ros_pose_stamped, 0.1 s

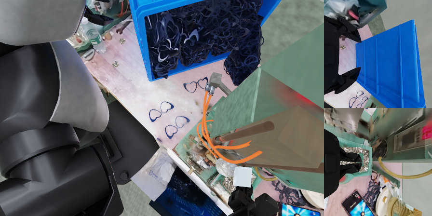R 410 -519 81, 66 23 -71, 33 -94 0, 1. L 279 340 278, 80 -21 -56, -28 -96 -3, 92. Camera 156 -266 858, 14 24 -96, 86 -51 0
right_pose: {position: {x: 0.4105, y: -0.5185, z: 0.0812}, orientation: {x: -0.912, y: -0.155, z: -0.375, w: 0.062}}
right_gripper: {position: 0.0010}
left_pose: {position: {x: 0.2787, y: 0.3399, z: 0.2780}, orientation: {x: 0.873, y: -0.131, z: 0.467, w: 0.051}}
left_gripper: {position: 0.0924}

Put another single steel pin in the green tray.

right_pose: {position: {x: 0.4117, y: -0.5158, z: 0.0820}, orientation: {x: -0.911, y: -0.156, z: -0.377, w: 0.064}}
right_gripper: {position: 0.0000}
